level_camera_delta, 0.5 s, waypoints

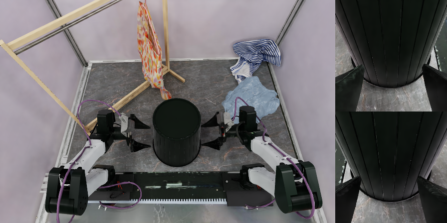R 127 828 356, -99 12 4, 4 0 100, 84. L -120 829 355, 99 12 6, 6 -1 -100, 84. Camera 963, -3 87 50, 100 4 0

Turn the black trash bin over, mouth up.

R483498502500499500501 L522497503501501499501
